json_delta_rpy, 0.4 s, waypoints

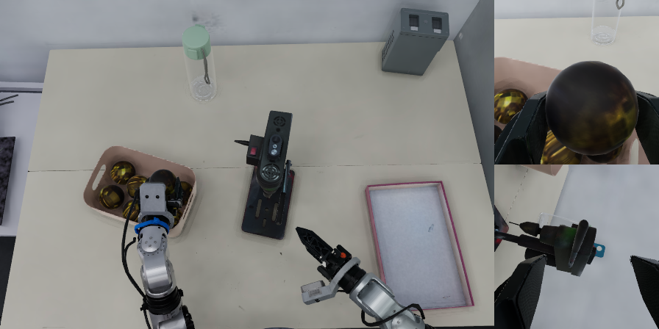R 266 -50 234, 69 70 -17, -2 26 97, 68. L 399 242 151, 94 1 -34, 2 -100 1, 57. Camera 55 58 1079, 39 0 -92, 3 -100 1

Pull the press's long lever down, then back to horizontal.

{"right": {"position": {"x": -1.0, "y": -0.1, "z": -1.9}, "rotation": {"roll": -0.1, "pitch": 0.5, "yaw": 0.2}}, "left": {"position": {"x": 24.4, "y": 83.4, "z": -6.2}, "rotation": {"roll": 0.1, "pitch": 7.4, "yaw": 24.5}, "grip": 0.61}}
